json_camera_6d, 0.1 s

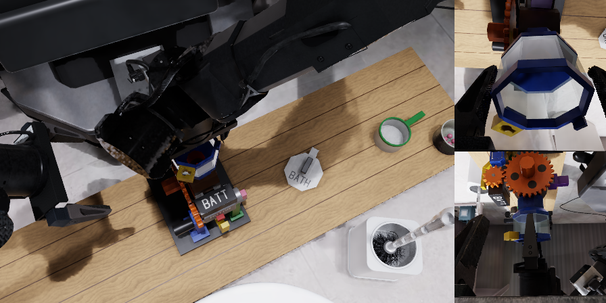R -180 27 560, 57 6 82, -40 -85 34, 100. L -44 -5 604, 2 38 93, 87 -46 17, 80. Camera 912, 0 -35 -94
{"right": {"position": [-0.180, 0.027, 0.560], "rotation": [-0.720, 0.522, 0.456, -0.401, -0.850, 0.340], "gripper": 0.100}, "left": {"position": [-0.044, -0.005, 0.604], "rotation": [-0.493, -0.801, 0.340, 0.869, -0.464, 0.170], "gripper": 0.080}}

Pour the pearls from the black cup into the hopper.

{"right": {"position": [-0.180, 0.027, 0.560], "rotation": [-0.720, 0.522, 0.456, -0.401, -0.850, 0.340], "gripper": 0.101}, "left": {"position": [-0.045, -0.004, 0.599], "rotation": [-0.505, -0.791, 0.344, 0.863, -0.471, 0.182], "gripper": 0.080}}
